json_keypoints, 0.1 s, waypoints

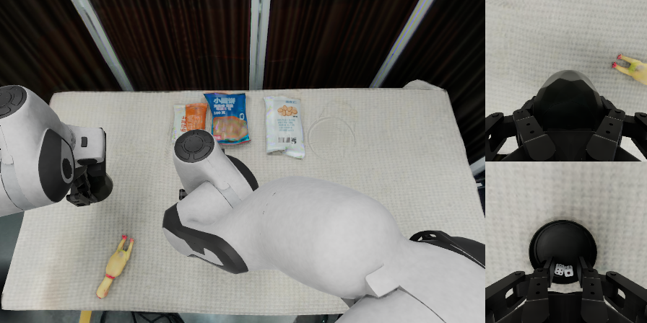R 463 135 29, -1 -1 -100, 15 -99 1, 29. L 449 395 138, -1 0 -100, -97 -26 1, 67. Camera 216 33 883, 40 3 -92, 11 -99 1
{"right": {"points": [464.1, 135.5, 149.2, 459.4, 158.8, 29.1, 466.5, 110.3, 29.4]}, "left": {"points": [449.8, 395.8, 257.6, 406.7, 384.0, 138.0, 491.1, 406.9, 137.3]}}

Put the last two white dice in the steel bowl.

{"right": {"points": [460.9, 135.7, 148.2, 454.3, 159.9, 28.3, 462.5, 111.6, 28.1]}, "left": {"points": [449.0, 395.5, 257.0, 413.0, 385.9, 137.2, 483.5, 405.1, 136.8]}}
